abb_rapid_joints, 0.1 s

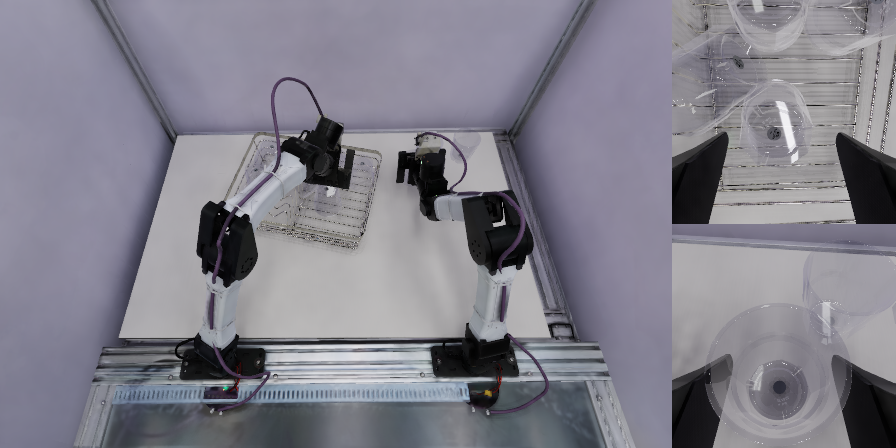R joints 12 118 64 36 9 2, 551 -214 81, 95 5 -29, 5 -100 1, 81. L joints -32 121 113 -47 -8 -16, 447 44 145, 55 -17 -82, -25 -97 4, 85. Camera -163 16 948, 51 1 -86, -1 -100 -2
T_ROB_R: MoveAbsJ [11.8,118.3,64.4,36.3,8.7,1.5], vmax, fine, tool0;
T_ROB_R: g_MoveTo 81.2;
T_ROB_L: MoveAbsJ [-31.8,121.5,112.8,-47.2,-8.1,-15.6], vmax, fine, tool0;
T_ROB_L: g_MoveTo 85.4;

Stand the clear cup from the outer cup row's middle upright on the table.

T_ROB_R: MoveAbsJ [11.8,118.2,64.1,36.3,8.5,2.0], vmax, fine, tool0;
T_ROB_R: g_MoveTo 60.6;
T_ROB_L: MoveAbsJ [-31.8,121.4,112.1,-48.2,-8.7,-15.1], vmax, fine, tool0;
T_ROB_L: g_MoveTo 85.2;
